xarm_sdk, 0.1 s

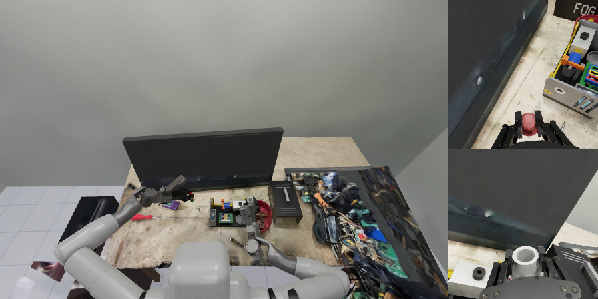R 465 -199 193, 100 -4 -7, 0 -89 46, 36. L 525 129 165, 43 -69 -58, -85 -53 0, 19. Camera -82 -40 1149, 70 -2 -72, -2 -100 1
right.set_servo_cartesian([465.1, -198.9, 193.1, 98.9, -62.6, 79.8])
right.set_gripper_position(420)
left.set_servo_cartesian([525.1, 128.9, 164.5, -179.9, -54.9, -58.0])
left.set_gripper_position(218)

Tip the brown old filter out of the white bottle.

right.set_servo_cartesian([459.8, -185.3, 190.6, 99.1, -70.8, 73.5])
right.set_gripper_position(0)
left.set_servo_cartesian([525.2, 129.2, 164.3, -179.9, -54.9, -58.0])
left.set_gripper_position(0)
